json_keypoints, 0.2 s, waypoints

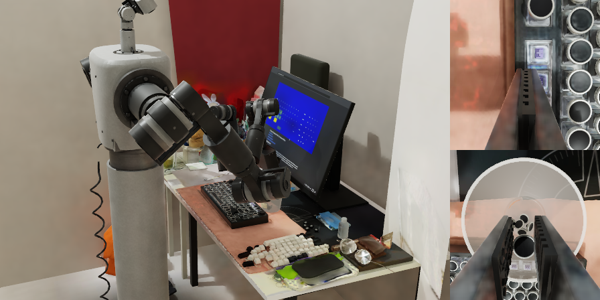R 481 -5 122, 29 1 -96, 2 -100 -1, 14. L 429 149 47, 0 -36 -93, -100 3 -1, 0. Camera -336 -1593 884, 35 87 -34, 93 -38 0
{"right": {"points": [446.3, -6.6, 237.3, 480.2, 11.8, 122.4, 480.9, -22.4, 122.2]}, "left": {"points": [429.8, 192.5, 158.8, 419.4, 149.6, 46.8, 439.4, 148.9, 46.9]}}

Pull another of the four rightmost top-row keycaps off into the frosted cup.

{"right": {"points": [457.2, -2.4, 177.7, 491.0, 8.3, 62.6, 491.2, -11.7, 62.6]}, "left": {"points": [430.1, 193.5, 157.8, 419.6, 150.5, 45.8, 439.6, 149.9, 46.0]}}
